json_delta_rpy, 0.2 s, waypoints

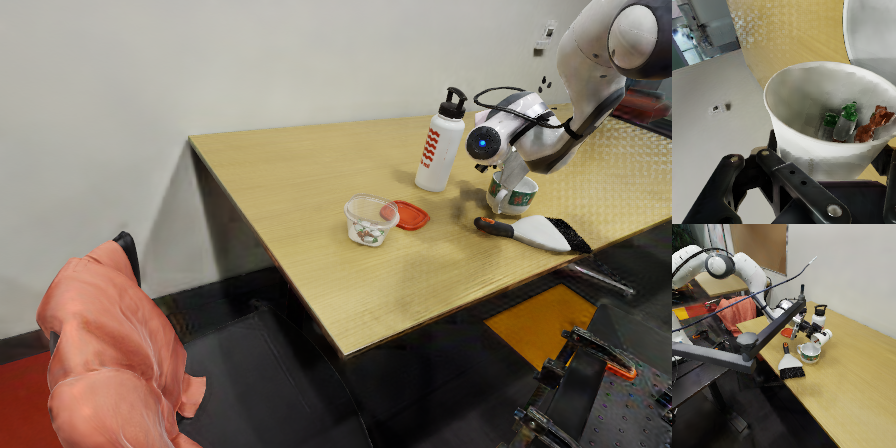R 556 -629 140, 13 -94 -33, 26 35 -90, 76. Camera 254 521 541, 48 -68 -55, -75 -64 14

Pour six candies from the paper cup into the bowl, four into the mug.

{"arm": {"position": {"x": -12.5, "y": 8.9, "z": 14.5}, "rotation": {"roll": -3.0, "pitch": -6.9, "yaw": -0.3}}}
